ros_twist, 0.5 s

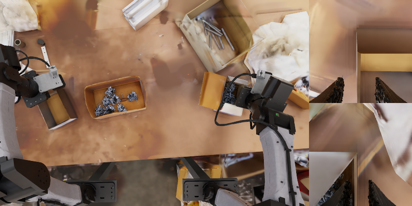R 365 -345 67, 39 -10 -92, -25 -97 0, 22. L 365 362 80, -5 -2 -100, -89 -44 5, 36. Camera 298 2 857, 4 -3 -100, -1 -100 3

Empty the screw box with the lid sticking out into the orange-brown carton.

right_twist: {linear: {x: 0.000, y: -0.001, z: 0.000}, angular: {x: 0.00, y: 0.00, z: 0.01}}
right_gripper: {position: 0.005}
left_twist: {linear: {x: -0.022, y: -0.048, z: 0.092}, angular: {x: -0.01, y: -0.08, z: 0.09}}
left_gripper: {position: 0.036}
